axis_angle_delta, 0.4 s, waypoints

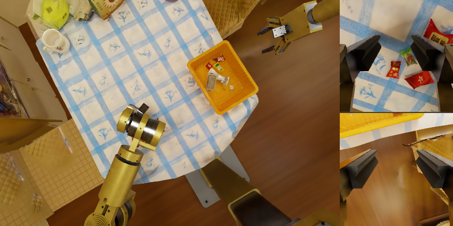R 560 -361 171, 15 7 -99, 96 -23 13, 59. L 565 201 66, 8 0 -100, -92 -37 -8, 47. Camera 475 109 908, 4 -2 -100, -51 -86 0

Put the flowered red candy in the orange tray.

right position: 0.0 0.0 0.0; gripper: 6.0
left position: -1.8 7.8 -0.5; rotation: 0.55 0.79 -0.28 7.7; gripper: 4.7
